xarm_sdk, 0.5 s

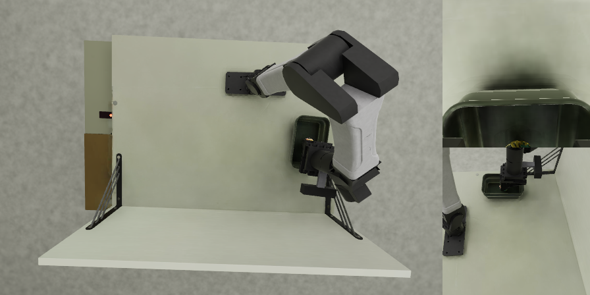R 182 180 32, -2 -1 -100, -9 -100 1, 30. Camera 154 -112 717, 8 1 -100, -4 100 1
arm.set_servo_cartesian([182.1, 180.3, 31.9, 179.3, 1.0, -5.4])
arm.set_gripper_position(343)

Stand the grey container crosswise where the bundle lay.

arm.set_servo_cartesian([181.1, 179.1, 23.6, 179.6, 0.7, -5.4])
arm.set_gripper_position(584)
